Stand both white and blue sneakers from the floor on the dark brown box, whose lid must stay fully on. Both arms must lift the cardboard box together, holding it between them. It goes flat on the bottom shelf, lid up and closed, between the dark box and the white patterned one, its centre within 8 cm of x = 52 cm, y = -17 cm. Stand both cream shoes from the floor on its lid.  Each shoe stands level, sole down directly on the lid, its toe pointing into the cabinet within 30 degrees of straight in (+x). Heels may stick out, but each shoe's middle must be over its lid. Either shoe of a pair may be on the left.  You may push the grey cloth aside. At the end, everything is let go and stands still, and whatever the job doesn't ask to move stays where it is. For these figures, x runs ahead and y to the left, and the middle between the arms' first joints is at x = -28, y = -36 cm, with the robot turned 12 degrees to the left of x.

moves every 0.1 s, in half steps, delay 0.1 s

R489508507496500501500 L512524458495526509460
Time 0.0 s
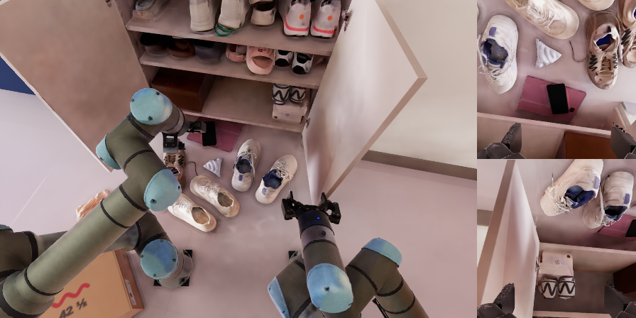C558 R553665322510551586400504509088 L459662378503587549400502503088

R479516514491500501500 L526550416489550520460
R468526521486500504500 L537570388487572527460
R465526522486500504500 L538574390486576529460
R461528527484498505500 L541578396488580530460
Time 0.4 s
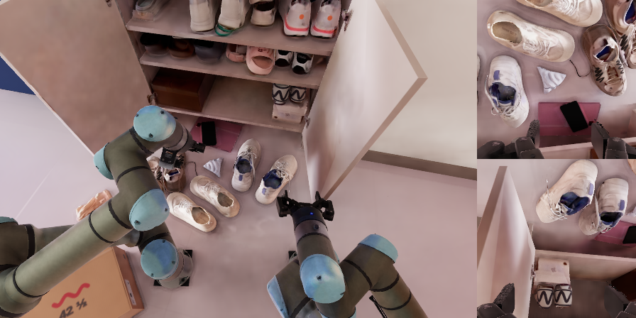C558 R549669324509556582400503509088 L463672363506591541407491535050

R457528528484498505500 L544580399487582532460
R456530530481498506500 L547582402487586534470
R452534530481498506500 L547580402486588535485
R451536534479498508500 L548580400488592536495
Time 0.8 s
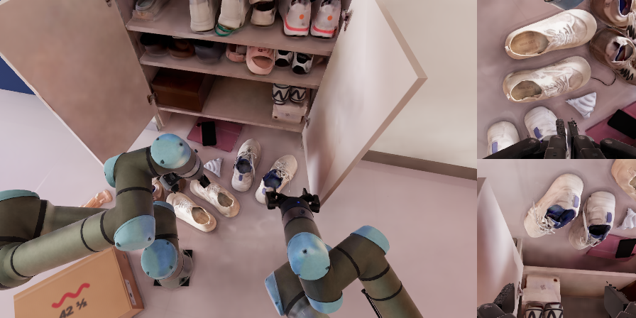C558 R541675329506565576400501507088 L472687345506595530441479578003

R446538535478498510500 L548576400490592537500
R443540538475498511500 L545574397491594539500
R441542539475498511500 L543572394491592541500
R436544540475498513500 L536570390492594544500
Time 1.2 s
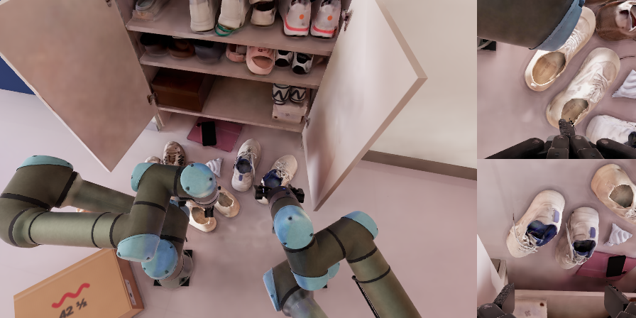C558 R531682336501576565400496506088 L480701326497598522501478598000

R432544539475498513500 L531568388494594544500
R426544539472496514500 L521564387496594545500
R422546539472496516500 L514562387497594547500
R416548538471496518500 L502560385499592548500
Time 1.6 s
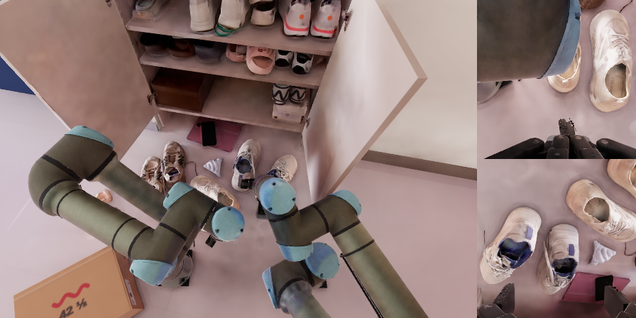C558 R518690343493585551401488505088 L486713305483596524561491579000

R410550538471494518500 L494558384501594549500
R401550533469492517500 L483556387503592549500
R393552530468492519500 L476556389505592550500
R384556521468492521500 L463554395507588549500
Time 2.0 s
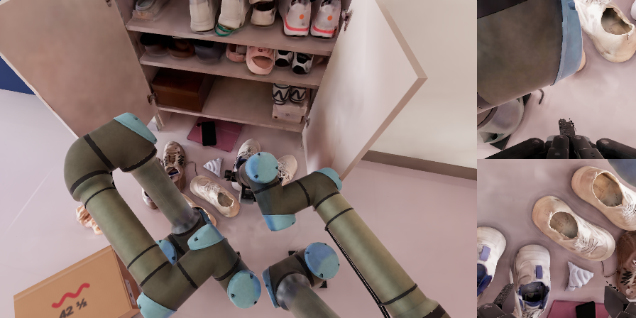C558 R501700349481592533403478504088 L484724284472588539594516531000

R379556517468490521500 L455552399510586547500
R374554505470488520500 L448548409510582546500
R374552498471488518500 L444546414511580544500
R374552486473488518500 L440540426510574541500
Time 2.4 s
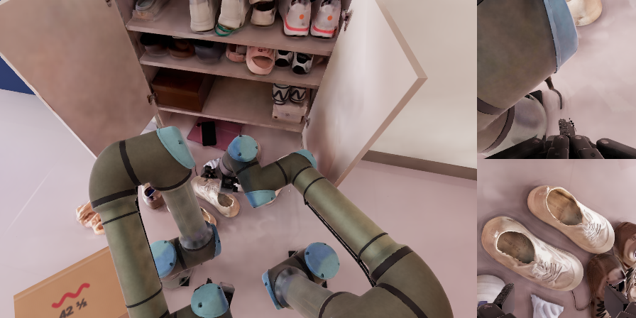C558 R479710352467594513406466504088 L476733266474577559587545481000

R374550479473488518500 L438538431510570539500
R375546469473486518500 L436534439510564535500
R375544463473486517500 L435532441510564533500
R378542455475486517500 L432526444508560532500
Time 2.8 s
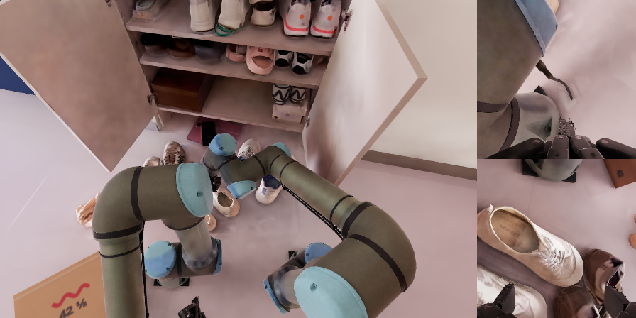C558 R456719347456590493410456503088 L464740253486567573558565451000

R378540449476486515500 L432524446508560532500
R380538443476486515500 L426520448507558530500
R380536442478486516500 L425518452505558529500
R384534436478486516500 L418514454503556528500
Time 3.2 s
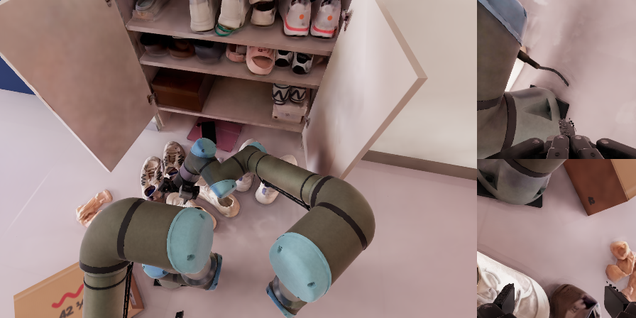C558 R434726338449582476415448503088 L451744244502562579522576439000

R385534435480486515500 L418512456503556528500
R385534433481484513500 L410506460504554527500
R386538431481484513500 L409502464502554526500
R390540432482484511500 L403496468500552525500
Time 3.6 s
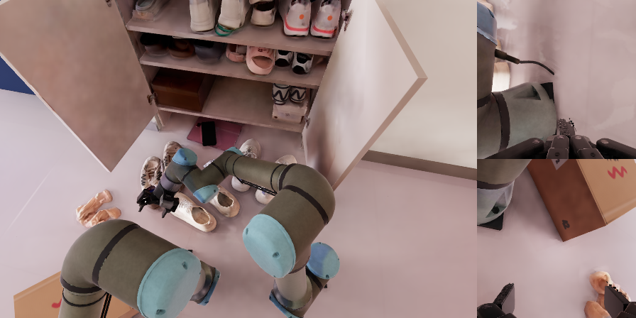C558 R412733325444573461420440502088 L436746236519562576486578439000

R390544432484486511500 L401494469499552527500
R394552433486486510500 L398488477499550527500
R395558434489486509500 L399484481499550527500
R400566433489486507500 L403478489498546525500
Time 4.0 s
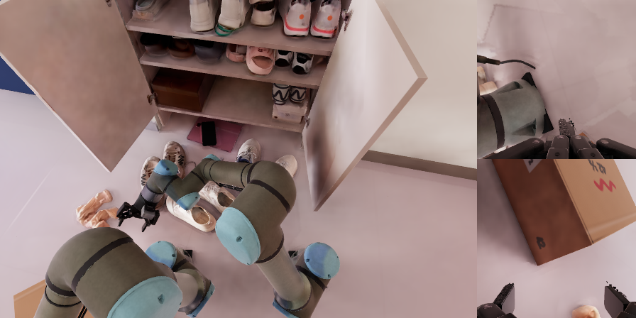C558 R392741313444565448424435501088 L418745231532567567455573449000

R402570434492486506500 L403474493499544523500
R442548458495492503500 L440482497499526515500
R477522482 L473492499500512506500
hold
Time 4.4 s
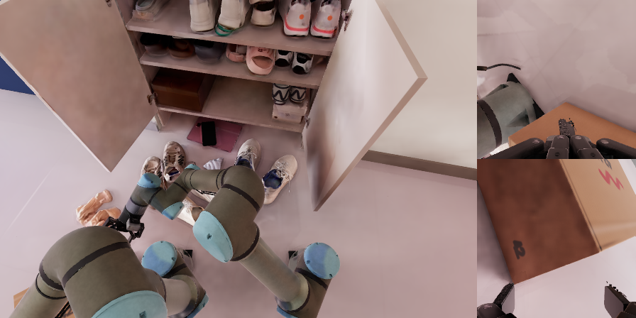C558 R378751303446560442426433499088 L403741230538571559436566462000

hold
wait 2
R495498484 L492498510
R492498468 L484498522500502500500
R490498454500502500500 L482498528
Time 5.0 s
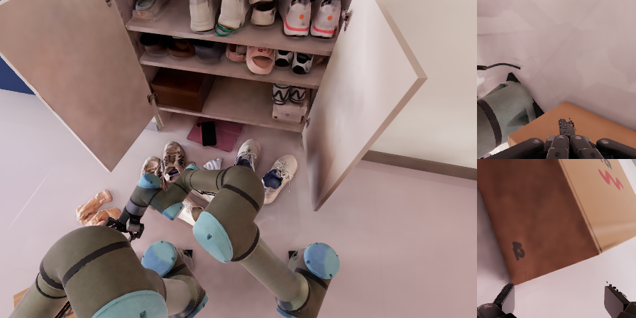C558 R377751302446560442426433499088 L403741231538571559436566462000

R491500457 L486500523500504500500
R497502465 L491500516
R502502475500502500500 L494500513
R506504483 L494500511
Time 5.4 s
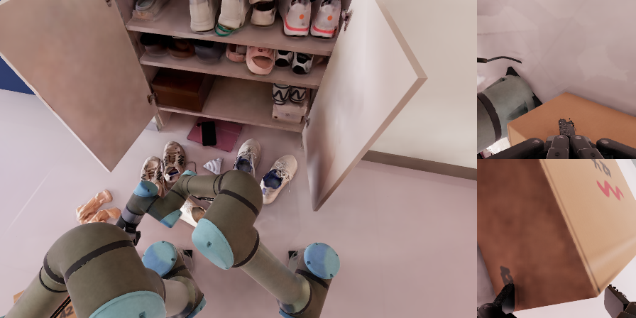C558 R376751295445560442426432499088 L400741235539571558435566463000

R504500487 L495500509
R503498492 L496500505
R501498496
R501498496
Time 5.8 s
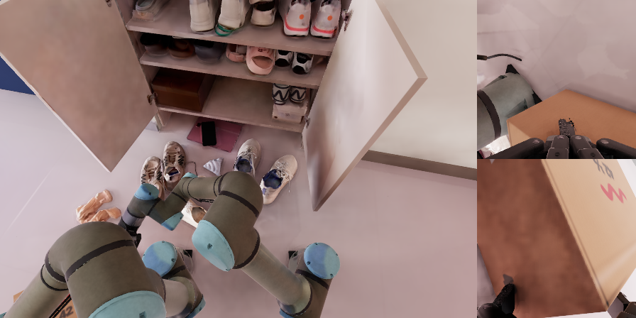C558 R377751293444561443426433500088 L399741236540571558435566463000

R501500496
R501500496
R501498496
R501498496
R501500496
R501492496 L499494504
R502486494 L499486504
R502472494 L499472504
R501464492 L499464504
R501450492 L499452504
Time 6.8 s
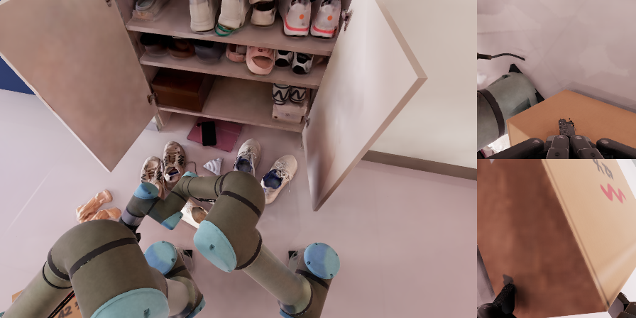C558 R377748293444561443426433500088 L400738236540571558435566463000

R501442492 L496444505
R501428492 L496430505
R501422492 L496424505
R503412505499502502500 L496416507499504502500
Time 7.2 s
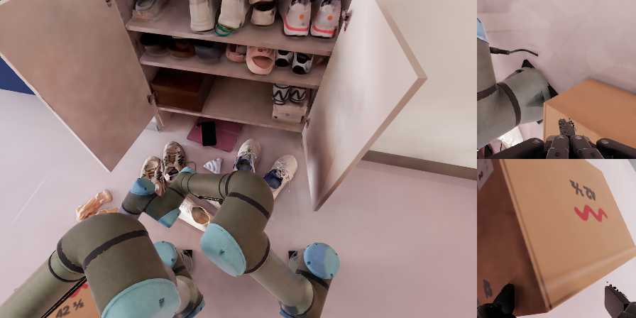C558 R377737292445561443426433500088 L399727237540571558435566463000

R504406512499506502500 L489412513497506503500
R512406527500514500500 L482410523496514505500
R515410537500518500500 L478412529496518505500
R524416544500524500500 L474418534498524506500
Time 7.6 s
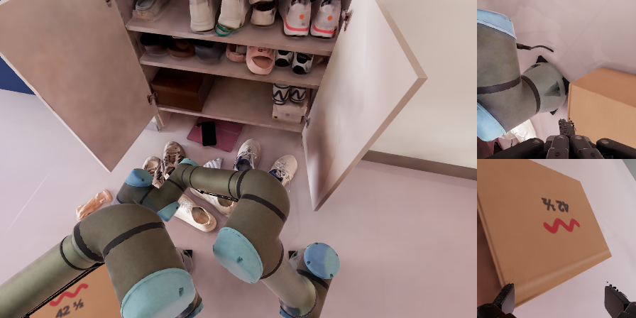C558 R378721295441560446426432504088 L397711240541573555432564466000

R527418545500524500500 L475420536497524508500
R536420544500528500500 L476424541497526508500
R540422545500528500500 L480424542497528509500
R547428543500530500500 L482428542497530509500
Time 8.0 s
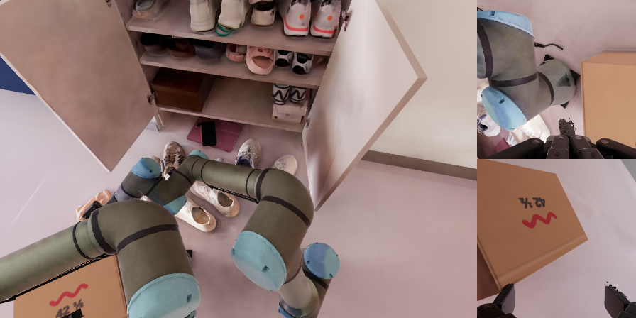C558 R384706303433560456428432516088 L393696246546576546424561476000

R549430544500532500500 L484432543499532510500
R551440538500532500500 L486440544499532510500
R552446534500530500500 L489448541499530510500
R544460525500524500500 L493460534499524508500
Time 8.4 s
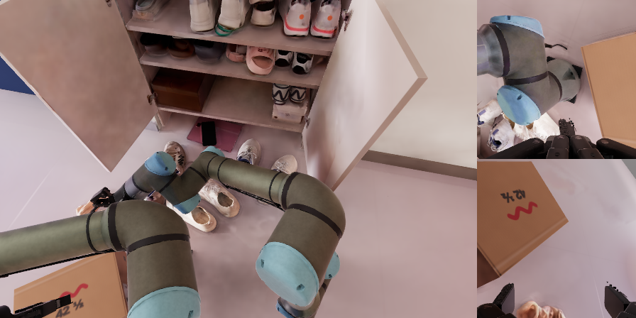C558 R393694310426560470433432530088 L390684254549579536417555491000

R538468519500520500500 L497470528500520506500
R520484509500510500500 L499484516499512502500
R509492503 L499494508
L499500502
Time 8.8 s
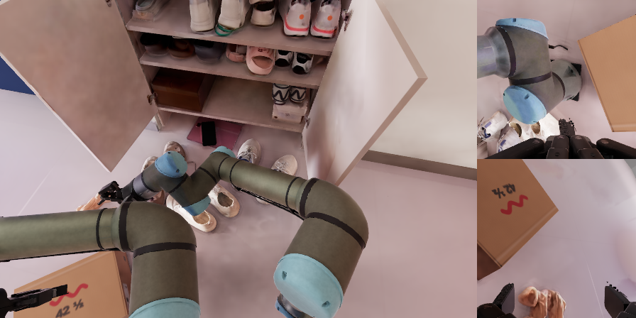C558 R399688313423560478436432537088 L389679259550581530415553501000

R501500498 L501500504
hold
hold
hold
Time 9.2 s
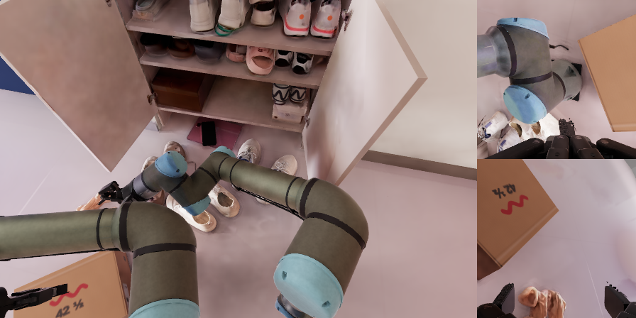C558 R399688313423560478436432537088 L389679259550581530415553501000

hold
R480538498499490496500 L511540474502486494500
R461576496500478494500 L524580447502474488500
R450606492500470494500 L530610428503468484500
R454610487501470498500 L529610432502470486500
R459616482495470503500 L528608429501472492500
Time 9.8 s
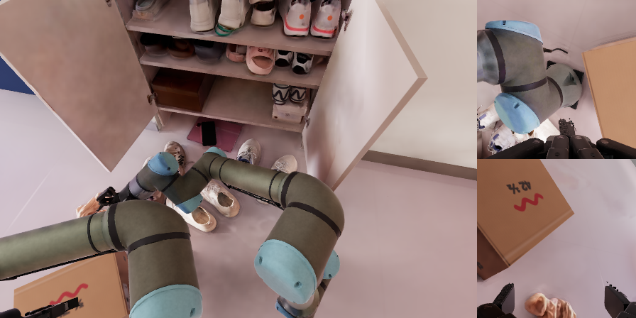C558 R392702312429563468430434528088 L393693250551577538420559489000

R462618481492472506500 L529604425497474495500
R468618481489474507500 L526600416494478500500
R470618482489476507500 L523600413493478502500
R471620478492478506500 L517606422494478504500
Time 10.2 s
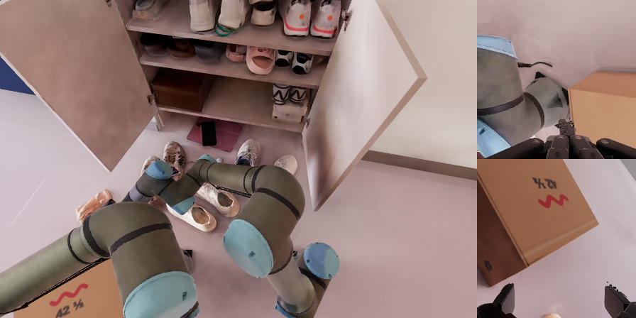C558 R386723308434558453428433519088 L398713236546577545424560475000

R472622476494478506500 L513614435496478505500
R475616468501480504500 L502624469502482507500
R476612465505482504500 L496628494508482509500
R483568475506490502500 L495582509508490507500
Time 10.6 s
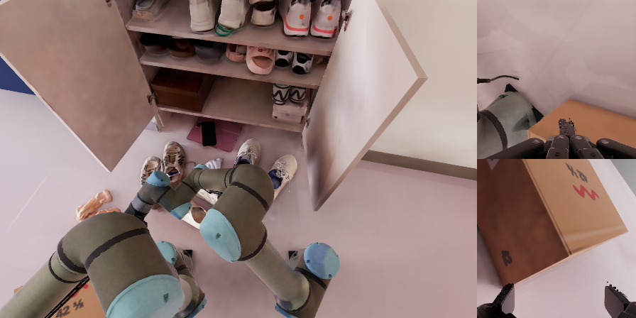C558 R381745303439555443428431511088 L399734226537579549426557464000

R492530491 L499534504503494503500
hold
hold
hold
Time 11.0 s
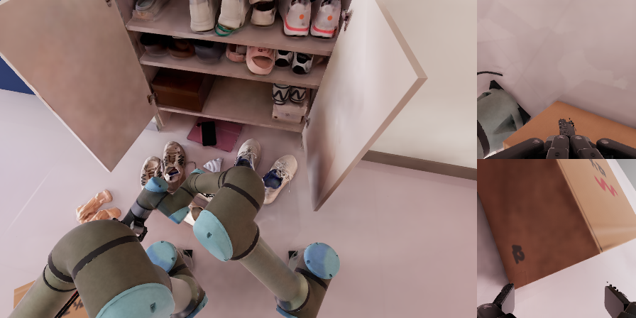C558 R380751301441555442428431507088 L399742227533578553426556463000

hold
R492500485 L494498511500502500500
R487500468501502498500 L490498524
R483502456 L487498527
R486504460 L491500522501502498500
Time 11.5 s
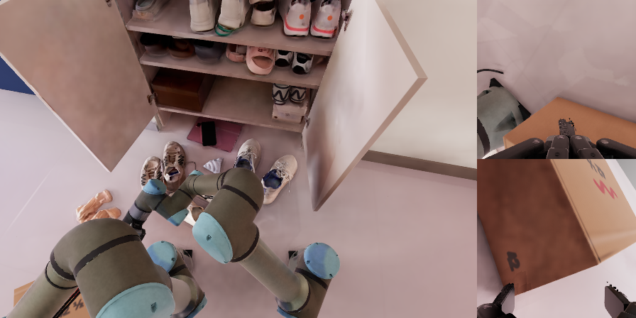C558 R378751298440556442428431507088 L398741230534578552426556464000

R492504468 L493500515
R499504477 L496500513
R503504484 L495500509
R505504485 L495500509
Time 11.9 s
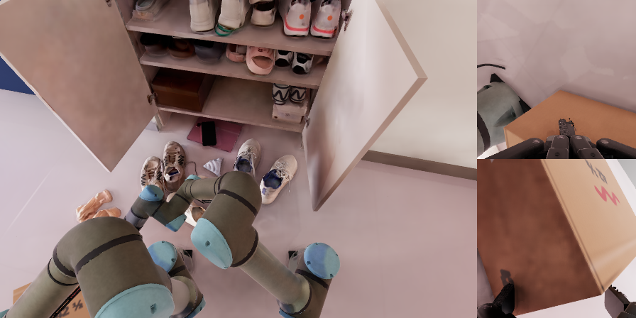C558 R377751292440556442428431508088 L397741233535578552426557464000

R503502491 L496500505
R502500494
hold
hold
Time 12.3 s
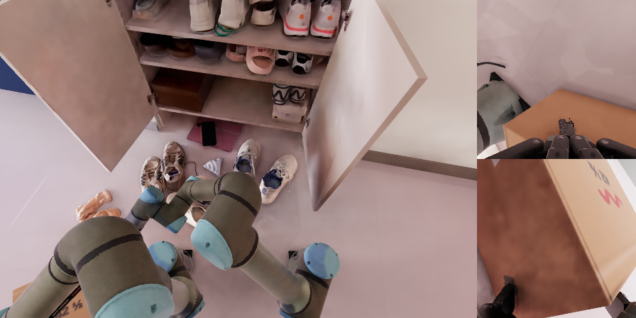C558 R377751291440556443428431508088 L396741233535578552426557464000

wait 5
R501500496
R502492494 L499494504
R502486494 L499486504
R503474492 L499474504
R503468492 L499466504
R503476492 L497476503
R501490492 L496490505
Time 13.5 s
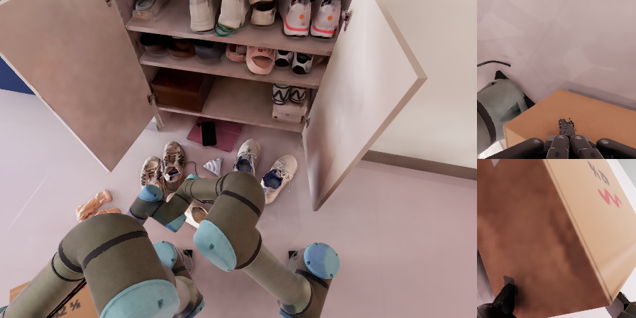C558 R377747291440556443428431508088 L396737233535578552426557464000

R501498492 L496500505
R501498490 L496500505
R501500490 L499498504
R501500490 L499498504
R501500490 L499498504
R501500490 L499500504
R501500490 L499500504
R501500490 L499500504
R501500490 L499500504
R501500490 L499500504
R501500490 L499498504
R501500490 L498498506
R501496490 L498496506
R501492490 L498494506
R502484488 L498484506
R502476488 L498476506
